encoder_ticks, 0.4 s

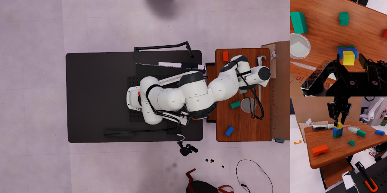R joints 8 23 6 -119 -5 142 -2, 562 142 88, -3 -1 -100, -34 94 0, 55. Camera 9 69 2018, -3 -3 -100, 100 2 -3
2140,2310,2122,693,1989,3661,2023,55

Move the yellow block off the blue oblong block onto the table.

2144,2329,2116,692,1983,3698,2033,42
